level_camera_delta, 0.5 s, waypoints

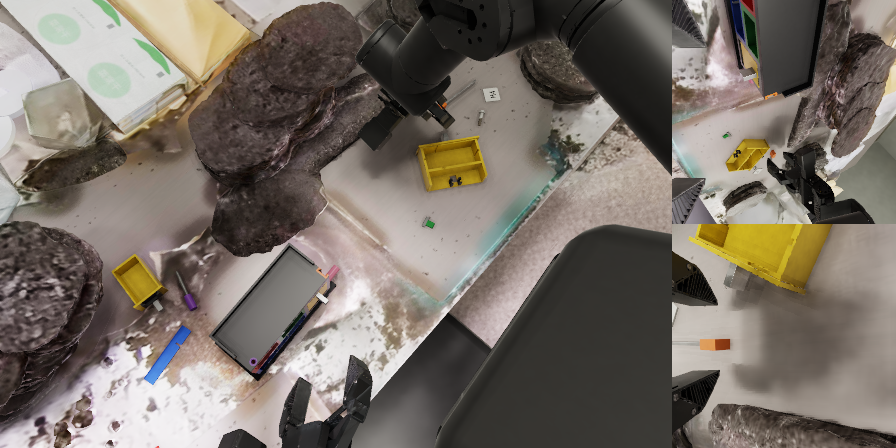R 199 900 548, 38 88 30, -64 1 76, 60. L -5 751 39, 16 47 87, 67 -70 25, 108. Camera 946, 0 95 31, 100 0 0

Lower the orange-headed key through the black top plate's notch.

R500498503501501500501 L500500500500500500499
